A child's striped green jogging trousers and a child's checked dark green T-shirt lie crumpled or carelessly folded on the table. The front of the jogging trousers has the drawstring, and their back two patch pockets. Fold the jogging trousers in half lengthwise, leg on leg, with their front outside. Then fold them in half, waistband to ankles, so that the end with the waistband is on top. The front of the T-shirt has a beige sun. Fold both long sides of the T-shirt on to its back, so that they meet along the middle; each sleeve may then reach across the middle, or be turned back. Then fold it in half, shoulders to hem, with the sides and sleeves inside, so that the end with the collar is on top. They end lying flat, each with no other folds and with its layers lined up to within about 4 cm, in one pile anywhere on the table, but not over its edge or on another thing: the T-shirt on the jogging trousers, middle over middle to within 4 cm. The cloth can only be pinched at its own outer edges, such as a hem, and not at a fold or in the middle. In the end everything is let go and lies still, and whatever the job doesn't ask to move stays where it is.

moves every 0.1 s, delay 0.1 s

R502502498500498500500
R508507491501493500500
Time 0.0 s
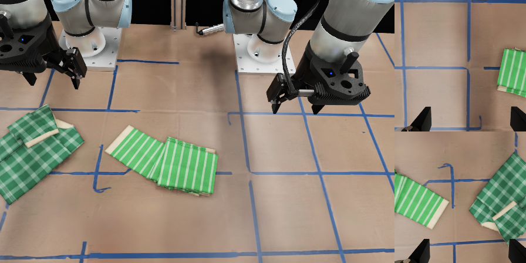C560 R429621343493600496400493501088 L561621330500600494400500497087

R518515480501485500500
R531526468502475500500
R545537457502466499500
R559549448503457499500
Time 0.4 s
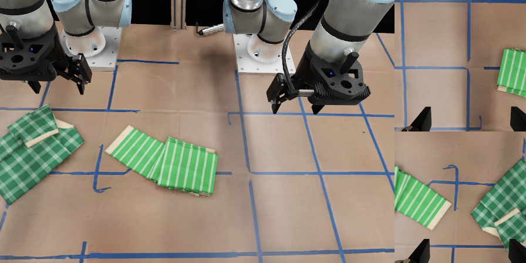C560 R433626338494600497401494487088 L561621330500600494400500497087

R572561444503450499500
R584572443503444499500
R593582446503440498500
R574566460502453499500
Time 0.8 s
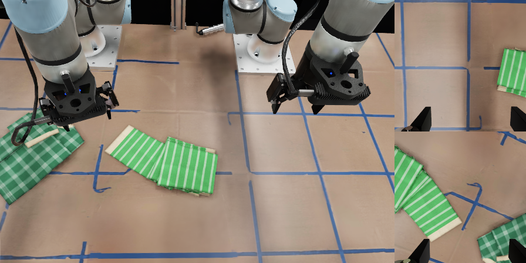C560 R448638326496600497412495453088 L561621330500600494400500497087

R578571466502453499500
R580574472502453499500
R585581476502451499500
R586584481503451498500
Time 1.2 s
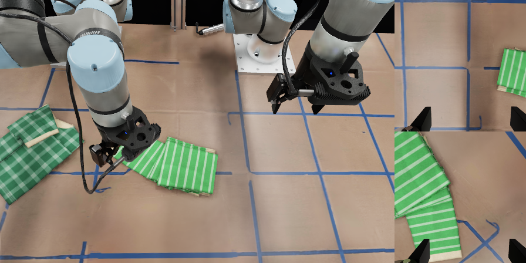C560 R467655317498600498438497421088 L561621330500600494400500497087

R580580487502455498500
R568569492502462499500
R551553496501471499500
R534534498501481499500
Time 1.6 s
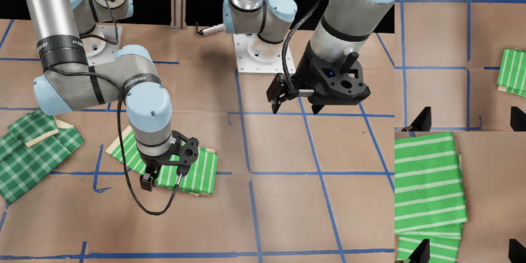C560 R488676313500600500475500403088 L561621330500600494400500497087

R520520499500489500500
R511510499500494500500
R505505499
R503502499
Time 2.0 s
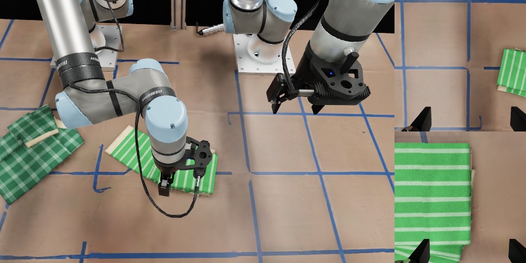C560 R492681313500600500484500401088 L561621330500600494400500497087

hold
hold
hold
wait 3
R499506500500500500460
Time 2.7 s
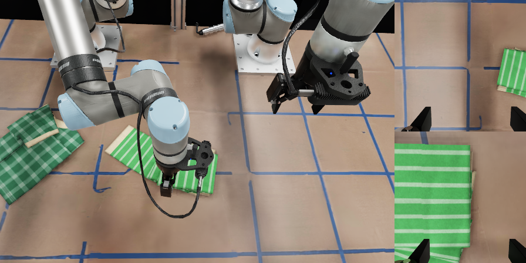C560 R493681313500600500485500401088 L561621330500600494400500497087

R499512500500500500460
R500518500500500500460
R499523501
R499525500500500500460
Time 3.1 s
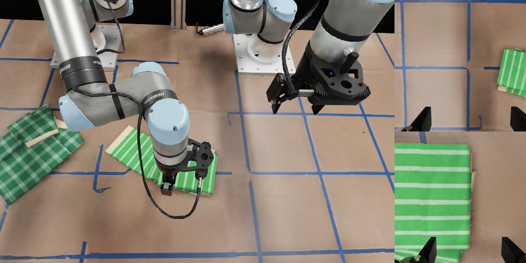C560 R493684312500600500485500401061 L561621330500600494400500497087

R499522500501500500473
R499522500501500500486
R499521501501500500487
R499521501
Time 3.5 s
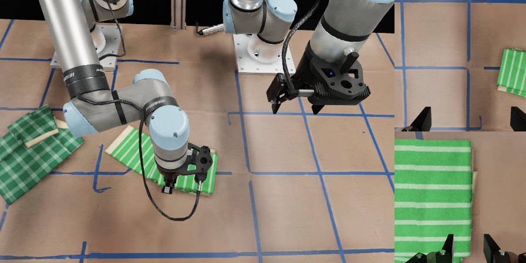C560 R493688312500600500485500401036 L561621330500600494400500497087

R499520501
R499519501
R499516501
R499514501
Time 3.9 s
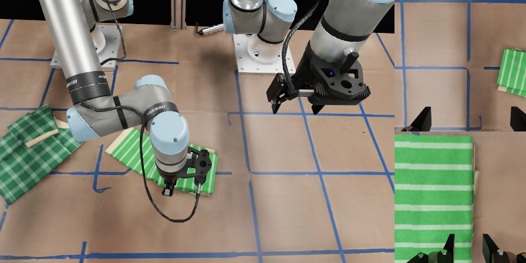C560 R493693312500600500485500401034 L561621330500600494400500497087

R499513501
R499510501
R499507501500501500466
R499505500500501500466
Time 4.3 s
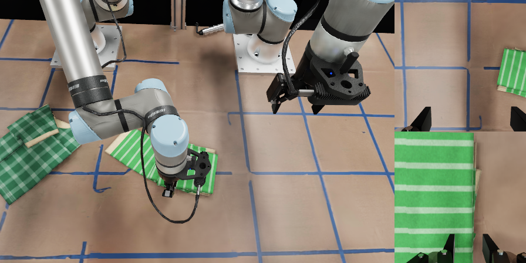C560 R493696312500600500485500401034 L561621330500600494400500497087

R499503500500501500466
R499502500
R499502501500500500478
R499501501500500500488
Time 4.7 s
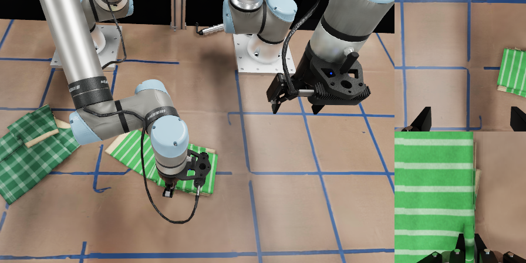C560 R493696312500600500484500401012 L561621330500600494400500497087

R499501501500500500488
R500500500500500500488
R500500500
hold
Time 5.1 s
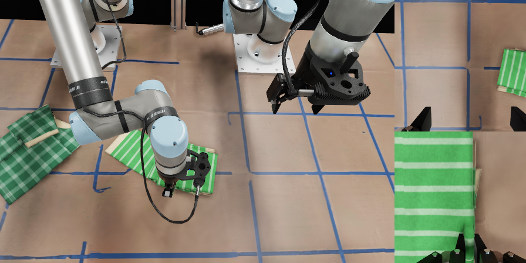C560 R493697312500600500484500401012 L561621330500600494400500497087

hold
hold
R500493500
R500487501
R501482502
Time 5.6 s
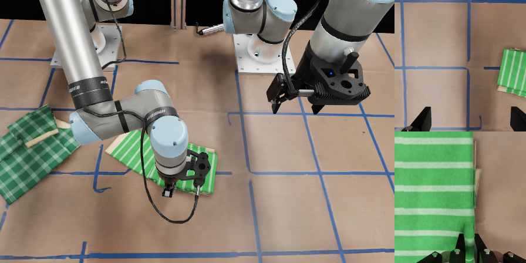C560 R493697313500600500484500401012 L561621330500600494400500497087

R501476502
R501478501
R501483501
R501488500
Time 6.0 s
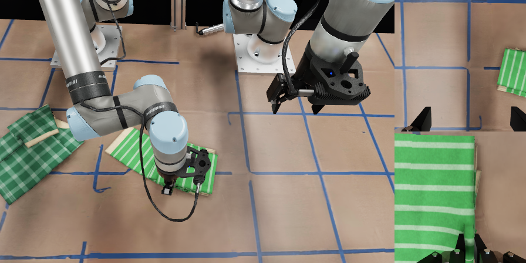C560 R493692313500600500484500401012 L561621330500600494400500497087

R501493500
R501495500
R501497500
R502497500
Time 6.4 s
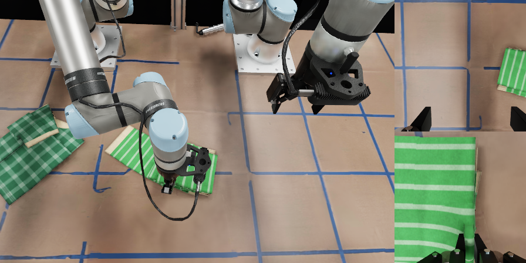C560 R493691313500600500484500401012 L561621330500600494400500497087

R502498500
R501498500
hold
hold
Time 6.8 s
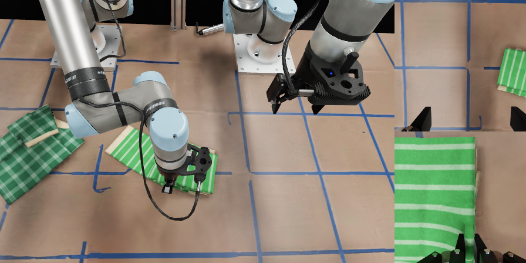C560 R493690313500600500484500401012 L561621330500600494400500497087

R500495502
R501489504
R501484506
R501484506
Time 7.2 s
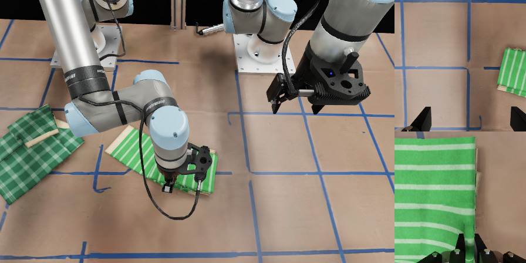C560 R493688314500600500484500401012 L561621330500600494400500497087

R501482507
R501481508
R502480509
R502479510
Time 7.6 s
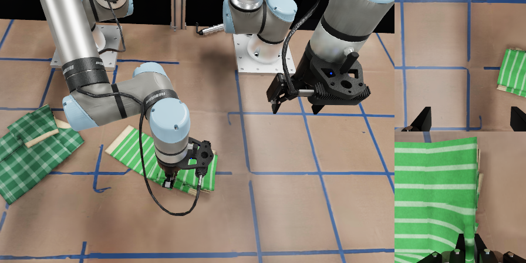C560 R493684315500600500484500401012 L561621330500600494400500497087

R502479511
R502479511
R501482510
R501483512
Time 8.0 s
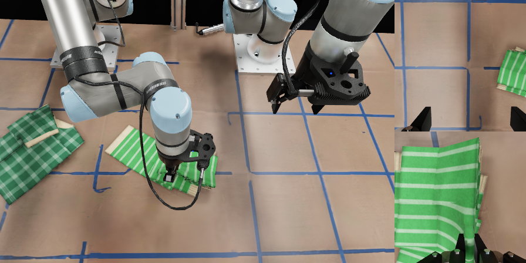C560 R494679317500600500484500401012 L561621330500600494400500497087

R502483513
R502483515
R502483516
R502483516
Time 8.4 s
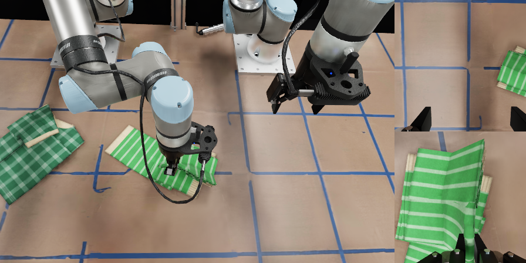C560 R495674320500600500484500401012 L561621330500600494400500497087

R503483517
R502484516
R503485517
R503486518498500500490
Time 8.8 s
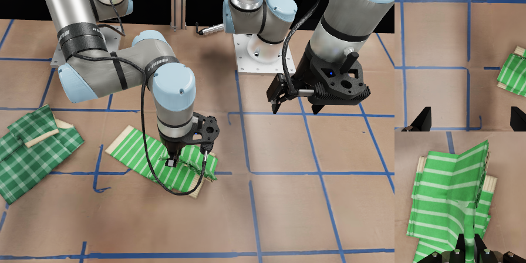C560 R495669324500600500484500401012 L561621330500600494400500497087

R503486519
R503487519497500501490
R503487519496500501490
R503487519496500501490
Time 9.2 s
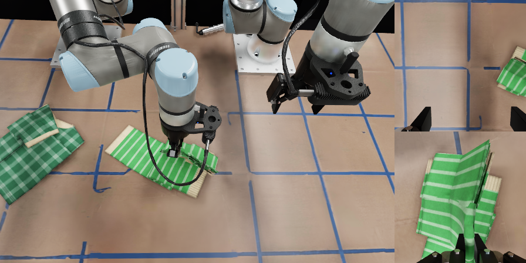C560 R496666329500600498484498401012 L561621330500600494400500497087

R503487519496500501490
R504488520496500501490
R504490521495500501490
R504491521495500501490
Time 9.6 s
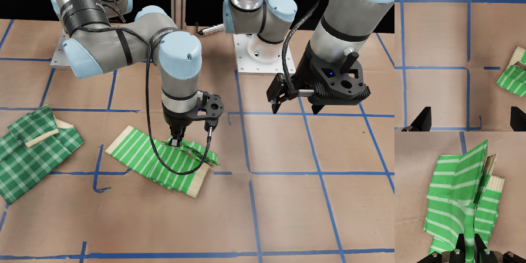C560 R497662333499600494484494401012 L561621330500600494400500497087

R504491522494500501490
R504492522494500501490
R504492522494500501490
R504492522494500501490
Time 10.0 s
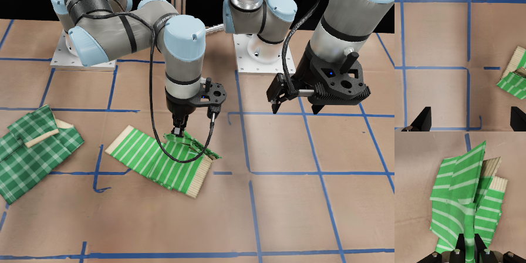C560 R498660338498599490484490402012 L561621330500600494400500497087

R504493522494500501490
R504495523493500501490
R504496523493500501490
R504497523493500501490
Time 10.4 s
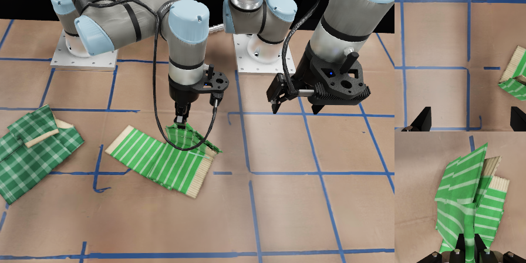C560 R499658343497599485485484402012 L561621330500600494400500497087

R504497524493500501490
R504497524493500501490
R504498523493500501490
R504499523493500501490
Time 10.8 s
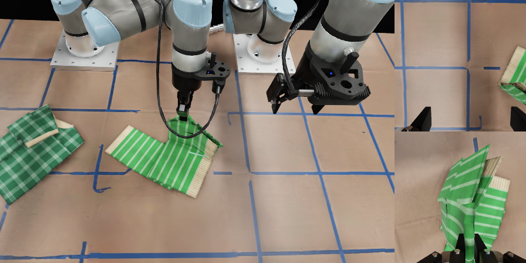C560 R501657349497597478485478404012 L561621330500600494400500497087

R504501523493500501490
R505502523494500501490
R505503523493500501490
R505503524493500501490
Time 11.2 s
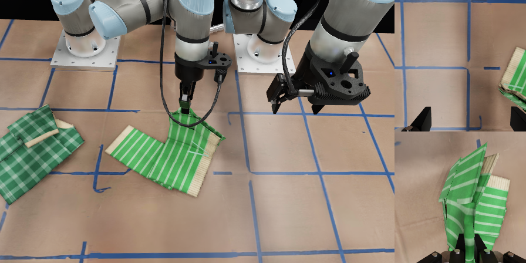C560 R502657354496596473485473405012 L561621330500600494400500497087

R504503524493500501490
R504503522494500501490
R504504522494500501490
R504506522494500501490
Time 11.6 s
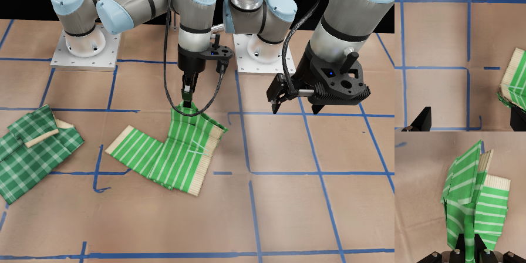C560 R503657360495594467485467407012 L561621330500600494400500497087

R504508522493500501490
R504509522493500501490
R504509522493500501490
R504509523493500501490
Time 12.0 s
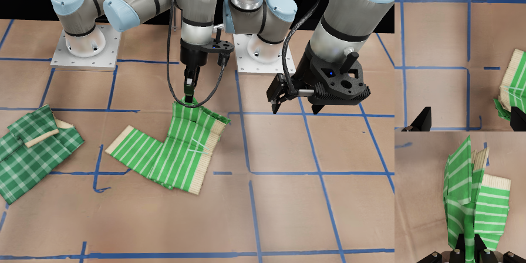C560 R504659365494593463486462409012 L561621330500600494400500497087

R503508520494500501490
R503510520494500501490
R503511519493500501490
R503513519493500502490
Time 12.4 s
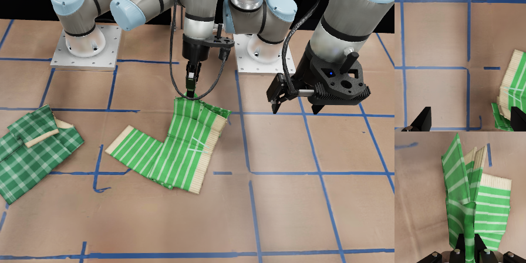C560 R505660370494590458486457411012 L561621330500600494400500497087

R503514519493500502490
R503516519493500502490
R503517520493500502490
R503515517494500501490
